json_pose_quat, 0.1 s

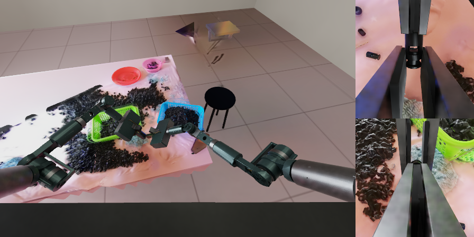R 546 163 148, 19 76 -62, 97 -25 0, 0. L 554 196 134, -16 -59 -79, -97 25 1, 10. Base. Camera 109 1 911, 59 0 -80, 0 -100 0
{"right": {"position": [0.546, 0.163, 0.148], "rotation": [0.270, -0.710, -0.551, -0.346], "gripper": 0.000}, "left": {"position": [0.554, 0.196, 0.134], "rotation": [0.260, 0.582, -0.745, 0.196], "gripper": 0.010}, "base": [0.000, 0.000, 0.000]}

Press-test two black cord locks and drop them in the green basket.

{"right": {"position": [0.545, 0.155, 0.164], "rotation": [0.270, -0.710, -0.549, -0.348]}, "left": {"position": [0.566, 0.202, 0.136], "rotation": [0.240, 0.579, -0.754, 0.197], "gripper": 0.003}, "base": [0.000, 0.000, 0.001]}
